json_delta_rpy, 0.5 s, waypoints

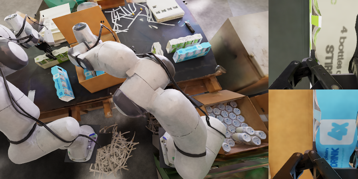R 498 256 91, -3 7 -100, -43 90 8, 52. L 600 644 71, 0 0 -100, -88 -47 0, 53. Camera 43 -70 825, 35 5 -94, 4 -100 -4

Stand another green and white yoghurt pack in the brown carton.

{"right": {"position": {"x": -14.8, "y": 21.0, "z": -9.9}, "rotation": {"roll": 2.3, "pitch": 1.6, "yaw": -0.7}, "grip": 0.16}, "left": {"position": {"x": -5.5, "y": 8.4, "z": 59.9}, "rotation": {"roll": 0.0, "pitch": 0.6, "yaw": 0.2}, "grip": 0.15}}
